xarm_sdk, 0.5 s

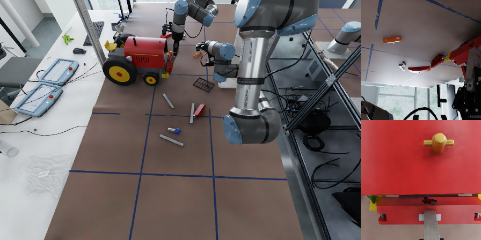R 452 6 211, 14 -1 -99, -7 -100 0, 21. L 286 70 319, 38 -82 -42, 91 42 0, 30. Camera 375 1114 1009, 2 -56 -83, -100 -3 0
right.set_servo_cartesian([451.8, 6.4, 211.0, -179.8, -8.1, -4.2])
right.set_gripper_position(205)
left.set_servo_cartesian([286.4, 69.5, 318.5, -180.0, 65.0, 114.7])
left.set_gripper_position(291)

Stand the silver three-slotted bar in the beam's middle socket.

right.set_servo_cartesian([451.7, 5.9, 211.1, -180.0, -8.2, -4.2])
right.set_gripper_position(351)
left.set_servo_cartesian([286.4, 69.6, 318.6, -180.1, 64.9, 114.6])
left.set_gripper_position(294)
